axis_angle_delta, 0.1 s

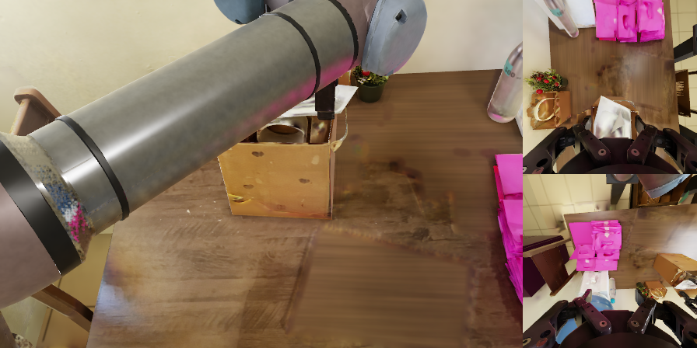R 378 -373 431, 48 1 -88, 1 100 2, 87. L 541 8 262, -1 0 -100, -100 3 1, 87. Camera 4 9 814, 57 13 -81, 8 -99 -10

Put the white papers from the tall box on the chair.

left position: 0.0 0.0 -1.5; rotation: 0.12 0.39 0.91 0.1; gripper: 4.8
